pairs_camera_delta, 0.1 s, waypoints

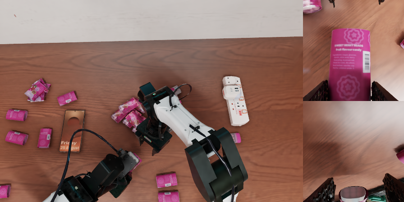R -12 155 856, -25 68 69, 77 57 -29, 54. L -90 225 827, 38 -1 92, 72 64 -29, 42. Camera 920, 0 -42 -91

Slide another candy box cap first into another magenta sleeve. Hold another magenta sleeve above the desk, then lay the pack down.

R: position x=+92 y=+8 z=-7 rotation rx=+26.2 ry=-5.9 rz=-36.1 grip=+1 | L: position x=+19 y=+8 z=+0 rotation rx=+2.1 ry=+7.1 rz=+19.1 grip=-5
